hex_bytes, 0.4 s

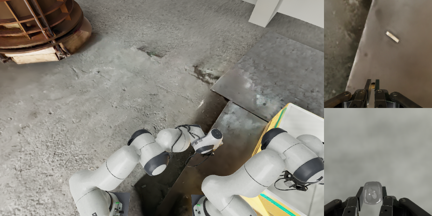R 853 1220 250, -1 100 -4, 55 -3 -84, 34. L 324 1262 455, -1 100 0, 95 1 -30, 10. Camera 1353, 2 82 57, 100 -2 0

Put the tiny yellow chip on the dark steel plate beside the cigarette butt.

80580394E7F78007FFFFE8058098D8802804805FE4
